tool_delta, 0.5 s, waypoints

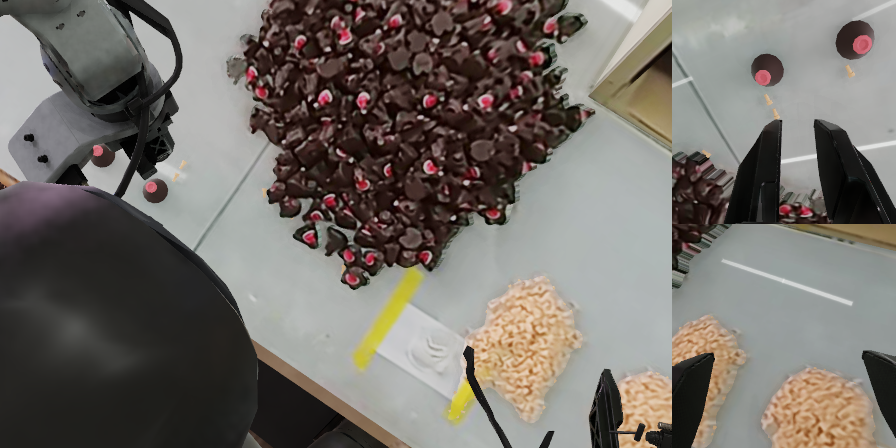R 246 607 -33, 15 60 79, 97 5 -23, 82. L -155 652 176, 0 100 -9, -58 7 81, 18. Camera 693, 0 99 16, 100 0 0

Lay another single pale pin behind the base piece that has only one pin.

R500500500500500500501 L457435507503471560501
